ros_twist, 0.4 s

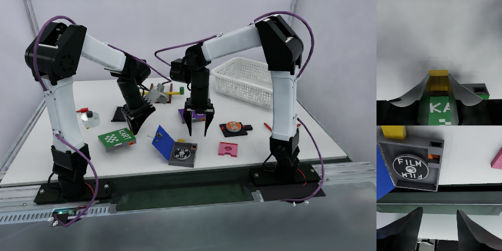R 144 -62 90, -17 3 -99, -16 -99 -1, 45. L 246 148 42, 7 -22 -97, -89 -46 4, 24. Camera -575 52 607, 82 -9 -56, -11 -99 0

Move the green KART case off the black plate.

right_twist: {linear: {x: 0.000, y: 0.000, z: 0.000}, angular: {x: 0.00, y: 0.00, z: 0.00}}
right_gripper: {position: 0.046}
left_twist: {linear: {x: -0.017, y: 0.004, z: -0.040}, angular: {x: 0.02, y: 0.03, z: 0.00}}
left_gripper: {position: 0.000}
